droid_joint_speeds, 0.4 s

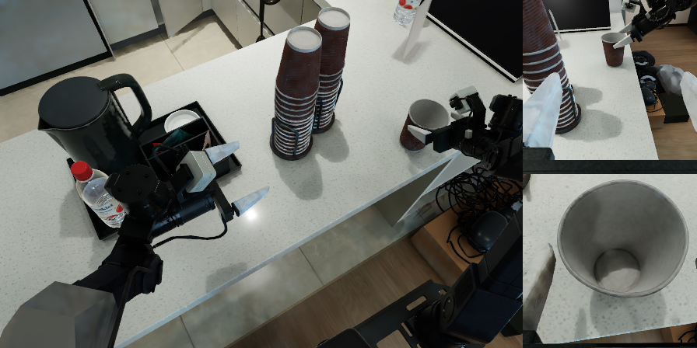R joints -48 110 -37 -37 35 -24, 339 -557 103, 84 -9 -53, -10 -99 1, 98. L joints -39 125 -76 -50 -49 9, 344 -98 254, 3 -100 0, -100 -3 -7, 84. Camera 81 18 736, 44 -24 -87, -47 -88 0

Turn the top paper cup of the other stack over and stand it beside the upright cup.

[0.18, -0.55, 0.08, 0.22, 0.09, 0.16, 0.08, 0.00, 0.00, 0.00, 0.00, 0.00, 0.00, 0.12]
